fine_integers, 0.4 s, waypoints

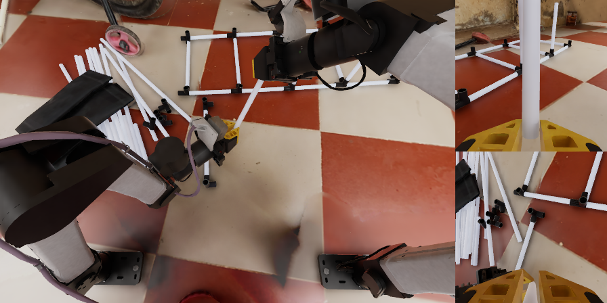R 394 -63 231, 40 57 -72, 36 -82 -45, 10. L 330 -8 98, 64 -77 -4, -77 -64 0, 11. Camera 71 -4 558, 39 2 -92, 1 -100 -2
39438,-6298,23098,-24653,-3226,-6865,1035,32974,-753,9764,17375,-8121,16690,1119

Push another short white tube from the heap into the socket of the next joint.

38748,-6707,23415,-24627,-2901,-7090,0,32900,-820,9775,17381,-8129,16615,2618
